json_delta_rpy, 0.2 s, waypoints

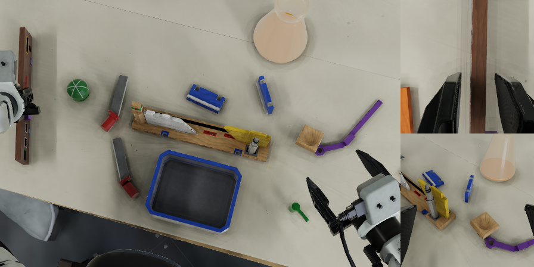R 283 -211 168, 72 62 -31, 65 -76 0, 83. L 330 339 38, 49 12 -86, 26 -96 2, 25. Camera 102 -44 918, 25 6 -97, 22 -98 0

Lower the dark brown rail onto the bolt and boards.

{"right": {"position": {"x": -0.1, "y": -0.2, "z": 0.2}, "grip": 1.00}, "left": {"position": {"x": -1.1, "y": 0.3, "z": -14.5}, "rotation": {"roll": 0.1, "pitch": 0.6, "yaw": 0.1}, "grip": 0.31}}
